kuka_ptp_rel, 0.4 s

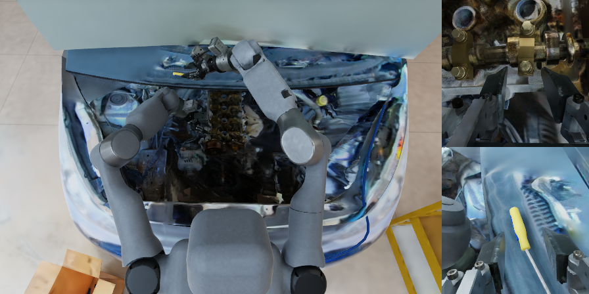R joints -119 -88 76 38 107 -19 -52, 714 162 1174, 30 75 -60, 95 -26 15, 39. L joints 130 71 -66 -59 -78 -7 55, 637 76 868, 7 -54 -84, -99 7 -12, 33. Camera -32 22 1986, 46 0 -89, 1 -100 1

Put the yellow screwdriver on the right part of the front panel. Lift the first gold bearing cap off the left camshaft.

R: PTP_REL {A1 -1.64, A2 0.98, A3 3.88, A4 1.27, A5 -3.25, A6 -0.47, A7 2.31}
R: GRIP(0.0)
L: PTP_REL {A1 1.38, A2 0.72, A3 -0.04, A4 0.54, A5 0.13, A6 -0.38, A7 -0.91}
L: GRIP(0.0)
